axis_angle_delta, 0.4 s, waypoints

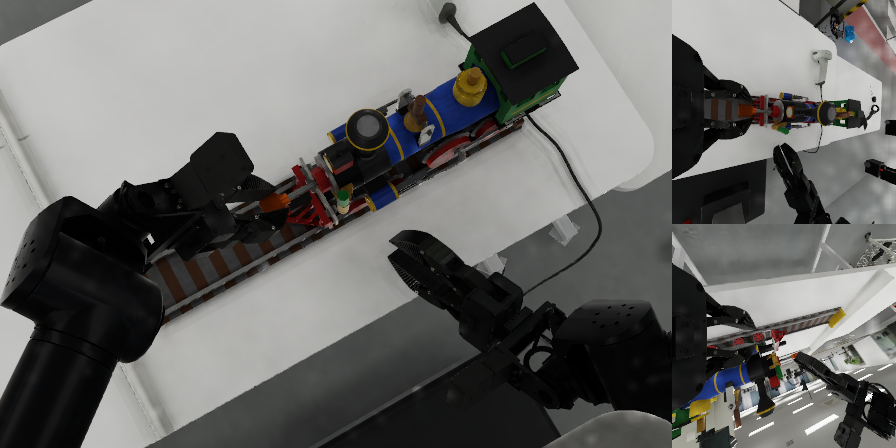R 335 -135 66, 89 29 -36, 44 -28 85, 28. L 457 -18 123, -2 -58 -81, -100 0 2, 26. Camera 216 34 1101, 18 -11 -98, -52 -86 0

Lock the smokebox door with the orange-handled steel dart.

right position: 0.0 0.0 0.0; rotation: -0.88 -0.17 -0.45 0.1; gripper: 2.9
left position: 0.1 -1.0 0.0; rotation: 0.41 -0.48 0.77 0.3; gripper: 0.0
